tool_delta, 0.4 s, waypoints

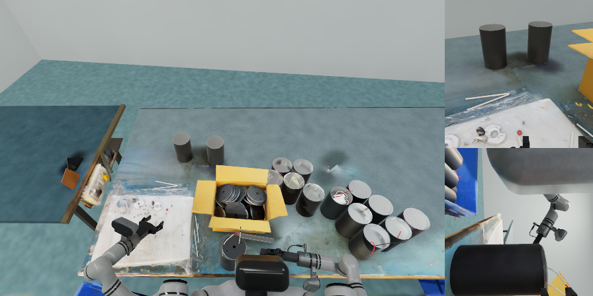R 150 1011 297, -99 0 17, 0 -100 0, 26. L -328 1028 441, 34 56 76, 91 0 -41, 64. Camera 1181, -1 76 65, 100 2 0

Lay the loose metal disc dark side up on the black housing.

done
